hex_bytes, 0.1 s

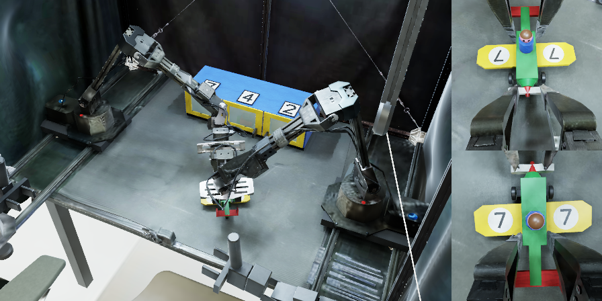R 3 1038 902, -2 90 43, 100 -1 7, 28. L -5 1035 992, 6 62 -78, -100 0 -8, 25. Camera 1076, 0 68 73, 100 0 0

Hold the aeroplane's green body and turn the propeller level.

800800800800800800FFF8127FC7E7802826809980
